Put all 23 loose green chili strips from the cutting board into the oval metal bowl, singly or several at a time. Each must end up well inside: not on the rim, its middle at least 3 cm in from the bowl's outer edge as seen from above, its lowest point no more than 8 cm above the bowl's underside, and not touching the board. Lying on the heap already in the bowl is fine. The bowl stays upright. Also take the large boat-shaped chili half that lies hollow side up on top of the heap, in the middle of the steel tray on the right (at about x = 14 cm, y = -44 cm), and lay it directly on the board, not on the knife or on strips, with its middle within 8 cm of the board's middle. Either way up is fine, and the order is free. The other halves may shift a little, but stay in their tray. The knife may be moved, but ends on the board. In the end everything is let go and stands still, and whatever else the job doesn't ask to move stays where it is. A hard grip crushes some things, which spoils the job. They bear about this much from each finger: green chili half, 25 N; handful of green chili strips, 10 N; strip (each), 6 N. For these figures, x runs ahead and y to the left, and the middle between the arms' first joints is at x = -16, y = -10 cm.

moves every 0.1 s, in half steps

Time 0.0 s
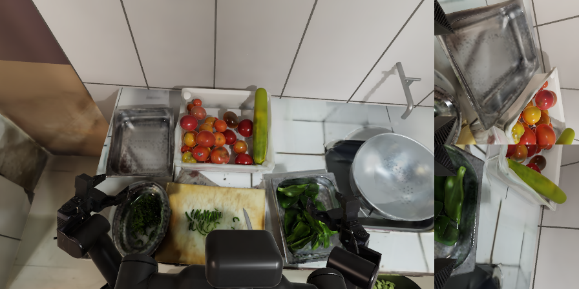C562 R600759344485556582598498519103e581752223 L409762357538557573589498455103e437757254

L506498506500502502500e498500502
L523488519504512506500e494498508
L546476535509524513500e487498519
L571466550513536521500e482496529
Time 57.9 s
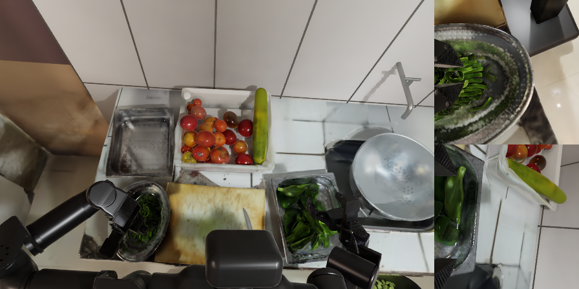C562 R600759344485556582598498519103e581752223 L429781312500600500409500541023e379687270

L498524498
L500522496
L500512498498502500515
L500504500498502500515
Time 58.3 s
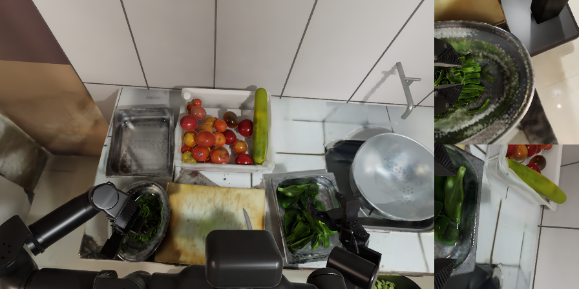C562 R600759344485556582598498519103e581752223 L429784312500600500409500541029e379687271

L498502500500500500512
L498500498500500500505
L500500498
hold
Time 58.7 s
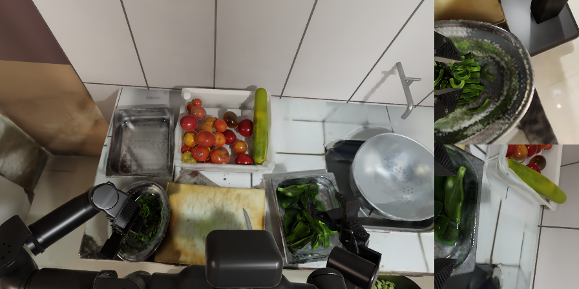C562 R600759344485556582598498519103e581752223 L429784312500600500409500541037e379687271

hold
hold
L500480500500500500540
L500460500500500500540
L498450508502500500540
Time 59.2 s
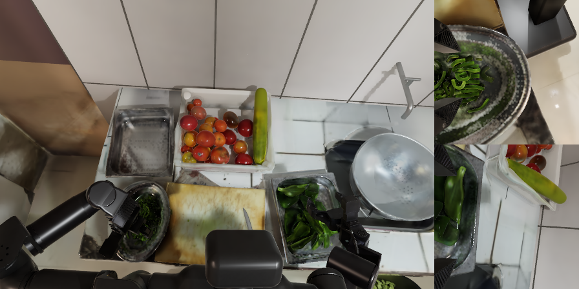C562 R600759344485556582598498519103e581752223 L429779311500600499409500541069e378687270

L498448508502500500539
L498448508502498500527
L498448508502498500517
L496470508502498500506
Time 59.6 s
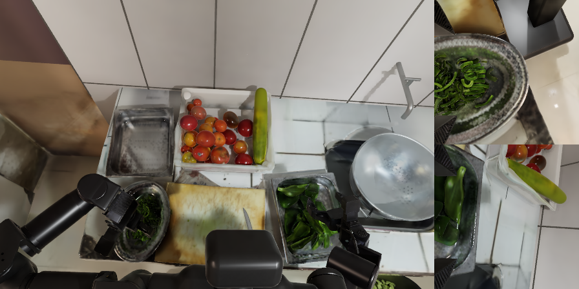C562 R600759344485556582598498519103e581752223 L430770311500600499409501541102e378686269

L496490508
L498498504
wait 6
R502502498e504498498
R506506494498500498500e511494491
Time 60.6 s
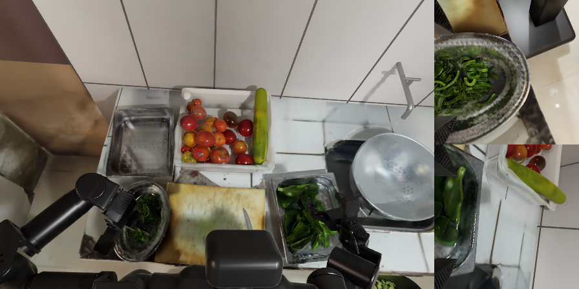C562 R599759344485556582598498519103e581751222 L429769312500600499409500541102e378686268

R513514485494500498500e525488484
R519522479490498497500e537480476
R526528470488500495500e548472469
R526530464486500495500e556464463
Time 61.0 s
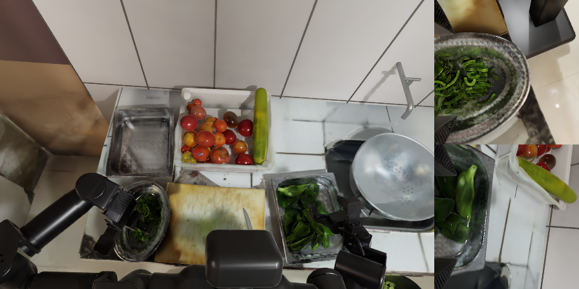C562 R602763340485561578598498520103e589747218 L429769312500600499409500541102e378686268

R528532458482498493500e562456462
R529532456480496493500e568448466
R527528454480496493500e570440466
R525526452479496491500e570434468
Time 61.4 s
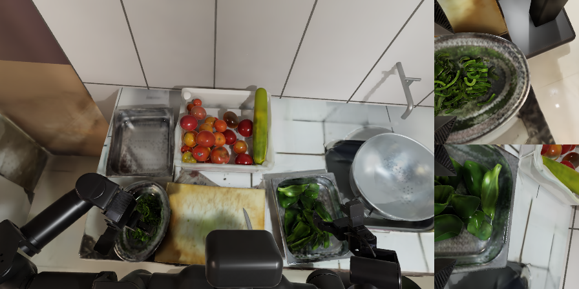C562 R606768332486571569597497523103e602736211 L429769312500600499409500541102e378686268

R519524451477494491500e569430476
R513522451478494493500e567426484
R509516453478494493500e564426490
R505514454478492493500e560426498
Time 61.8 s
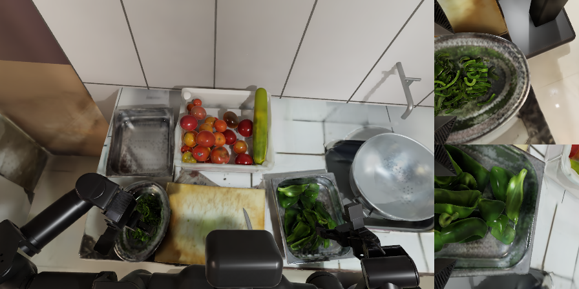C562 R607772323485581557596498528103e615723209 L429769312500600499409500541102e378686268

R501510458480490493500e554430505
R496510460480492493500e549436509
R492508464482492495500e541444516
R492504470486492497500e535452516
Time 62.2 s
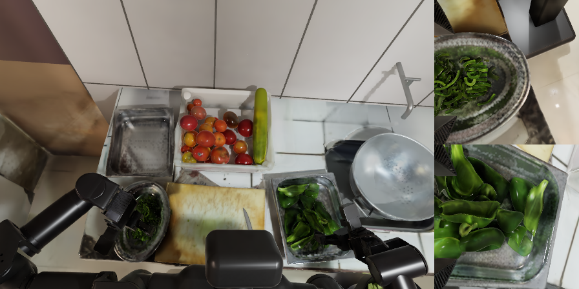C562 R605773315484588545594499534103e624711211 L429769312500600499409500541102e378686268

R492504474488494497500e527460514
R493502482490494497500e521472515
R497500490494496498500e513484511
Re504494504
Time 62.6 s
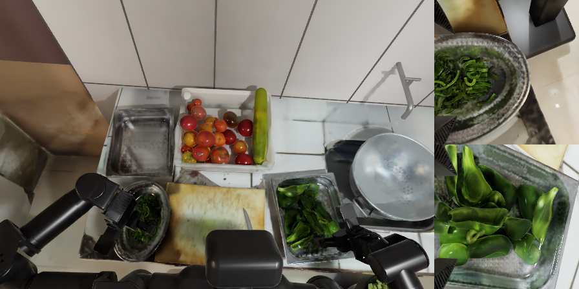C562 R603773312484590540593500537103e628706213 L429769312500600499409500541102e378686268

hold
hold
hold
hold
R500506498500502500460
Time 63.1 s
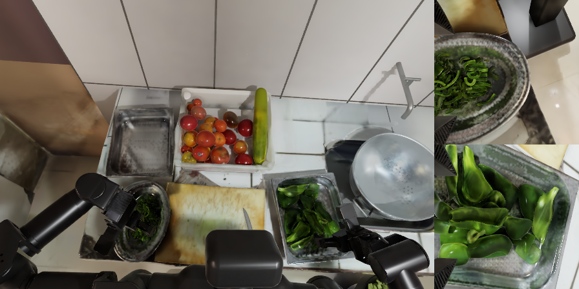C562 R604774312484590540593500537102e628706213 L429769312500600499409500541102e378686268

R500510498500502500460
R498512498498504500460
R500514500500504500469e508482502
R498512502500504500484e508476498
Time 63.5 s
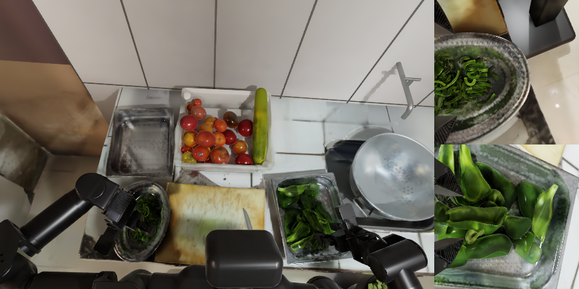C562 R603775313485590540594500535057e628705213 L429769312500600499409500541102e378686268

R502516492498504500492
R502512498
R500512500
R498510502
